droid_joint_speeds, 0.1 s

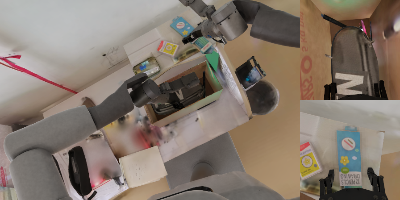R joints 67 50 -82 -94 100 43 -30, 544 -179 198, 52 20 -83, 37 -93 0, 71. L joints -82 21 115 -93 -70 42 -10, 356 -41 96, 4 -35 -94, -100 -8 -1, 63. Camera 156 -52 883, 29 15 -95, -32 -92 -24

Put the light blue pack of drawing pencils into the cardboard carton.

[0.00, -0.08, -0.04, 0.16, -0.06, 0.08, 0.15, 0.01, 0.35, -0.08, -0.03, 0.29, 0.26, -0.13, -0.05, 0.68]
